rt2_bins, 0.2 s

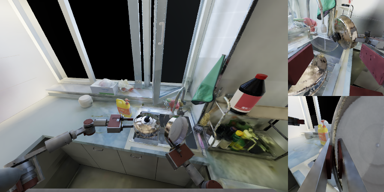R 417 -146 409, 88 48 7, 48 -87 -11, 6. L 511 111 473, 11 -98 -15, -98 -13 17, 67. Base. Camera 55 0 1034, 82 2 -58, 1 -100 -3

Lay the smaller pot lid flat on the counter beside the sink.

0 120 133 132 130 122 141 255 126 124 127 124 126 123 42 128 128 128
